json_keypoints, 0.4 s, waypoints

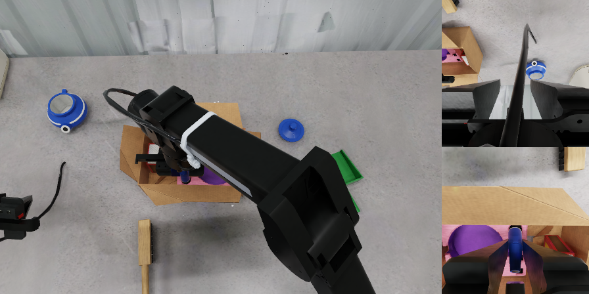R 354 24 101, -4 2 -100, 13 99 1, 18. L 291 287 248, 56 -13 -82, 20 98 -1, 43. Camera 139 -20 740, 38 -6 -92, -12 -99 1
{"right": {"points": [358.4, 22.6, 220.9, 351.2, 5.8, 100.9, 356.1, 43.1, 101.2]}, "left": {"points": [223.0, 301.7, 346.1, 296.8, 317.3, 247.7, 284.3, 255.9, 248.5]}}

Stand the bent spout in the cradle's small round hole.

{"right": {"points": [358.6, 23.0, 208.8, 355.7, 13.1, 88.9, 358.5, 32.9, 88.8]}, "left": {"points": [224.0, 303.0, 348.7, 297.7, 320.7, 250.5, 285.9, 258.5, 250.8]}}
